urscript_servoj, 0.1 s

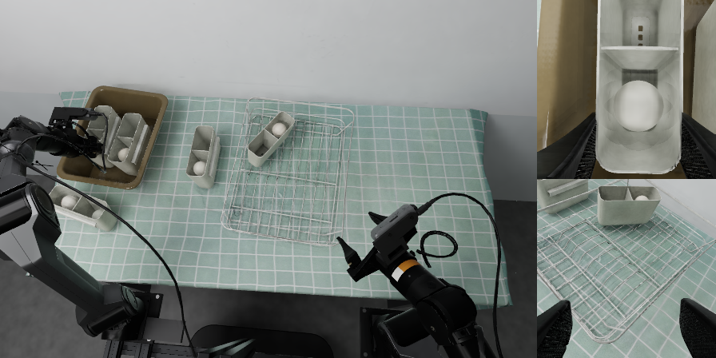R joints 25 29 -29 8 39 -20, 174 -193 237, 68 43 -60, 63 -76 17, 74. L joints 35 114 -79 -26 48 50, 400 472 94, 41 -9 -91, -5 -100 8, 51. Camera -16 -29 908, 40 3 -92, 6 -100 0
servoj([0.4445, 0.5129, -0.5059, 0.1314, 0.6853, -0.3442]) # right
rq_move(67) # right
servoj([0.6053, 1.9942, -1.3793, -0.4624, 0.8352, 0.8706]) # left
rq_move(124) # left

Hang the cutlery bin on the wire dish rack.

servoj([0.5665, 0.6619, -0.6527, 0.1571, 0.7920, -0.4266]) # right
servoj([0.5971, 1.9890, -1.3639, -0.4685, 0.8149, 0.8834]) # left
rq_move(163) # left
